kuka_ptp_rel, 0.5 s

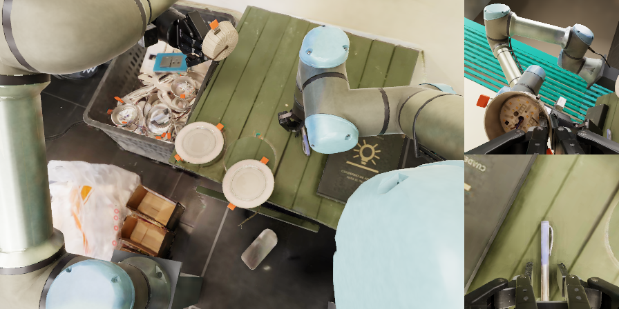R joints 102 -73 123 -140 -91 -4, 437 -44 17, -1 0 -100, -29 96 0, 31. L joints 89 -39 69 -14 -147 81, 500 168 200, -55 -82 14, -40 11 -91, 6. Camera 77 3 765, 34 15 -93, 18 -98 -9

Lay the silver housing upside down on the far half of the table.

R: PTP_REL {A1 -0.73, A2 -9.31, A3 -1.65, A4 7.07, A5 3.16, A6 -1.40}
R: GRIP(36.1)
L: GRIP(0.2)
